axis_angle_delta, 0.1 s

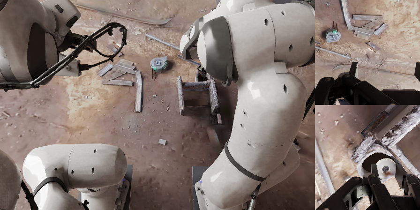R 506 -197 104, -1 -2 -100, -75 67 0, 34. L 343 269 443, 47 -1 -88, 3 100 0, 89. Camera -114 -2 969, 45 3 -89, 3 -100 -2

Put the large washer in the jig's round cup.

right position: 1.2 0.5 -3.0; rotation: 0.65 -0.53 0.54 1.4; gripper: 0.0
